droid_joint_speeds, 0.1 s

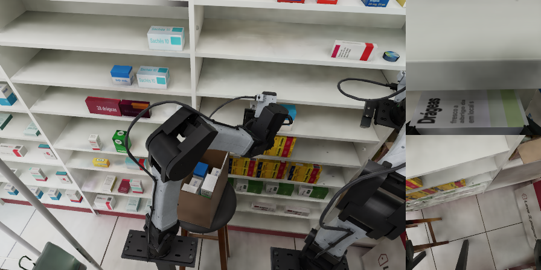R joints -32 80 101 -84 -8 -16, 259 -347 406, 45 -11 -89, -25 -97 -1, 98. L joints -46 102 61 20 -44 -15, 416 -55 290, 96 -1 -27, -1 -100 0, 63. Camera -265 55 886, 68 8 -73, 12 -99 0

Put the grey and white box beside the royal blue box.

[0.00, 0.00, 0.00, 0.00, 0.00, 0.00, 0.00, 0.00, 0.05, -0.06, 0.12, 0.01, 0.00, 0.38]
